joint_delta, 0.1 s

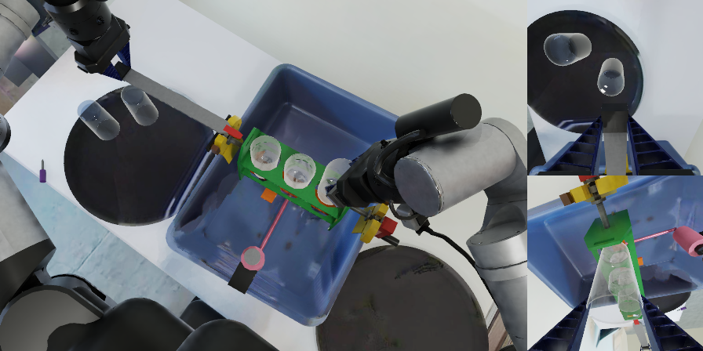R joints -112 -48 71 -79 -113 82 71, 416 11 293, 4 26 -97, -99 17 1, 62. L joints -94 92 -89 -57 112 90 7, 376 519 218, -1 0 -100, 100 7 -1, 30. Camera 190 22 935, 23 16 -96, 57 -82 0

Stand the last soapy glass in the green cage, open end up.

R508513501531498502485459 L500500500500500500500470
